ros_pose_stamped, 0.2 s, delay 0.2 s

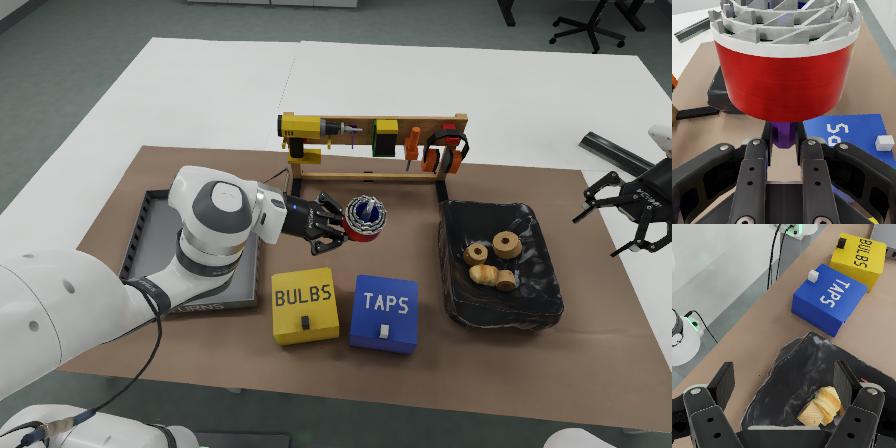R 402 -416 343, -38 61 -70, 83 55 3, 78. L 421 18 276, 13 -87 -48, -98 -4 -18, 22. Camera 17 7 866, 58 7 -81, 10 -100 -1
right_pose: {position: {x: 0.4016, y: -0.4165, z: 0.3431}, orientation: {x: -0.430, y: -0.814, z: -0.199, w: 0.336}}
right_gripper: {position: 0.0781}
left_pose: {position: {x: 0.4209, y: 0.0178, z: 0.2760}, orientation: {x: 0.589, y: -0.626, z: 0.419, w: 0.293}}
left_gripper: {position: 0.0221}

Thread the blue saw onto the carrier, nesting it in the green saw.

right_pose: {position: {x: 0.3906, y: -0.4205, z: 0.3432}, orientation: {x: -0.429, y: -0.818, z: -0.179, w: 0.339}}
left_pose: {position: {x: 0.4209, y: 0.0178, z: 0.2761}, orientation: {x: 0.589, y: -0.626, z: 0.419, w: 0.293}}
left_gripper: {position: 0.0000}
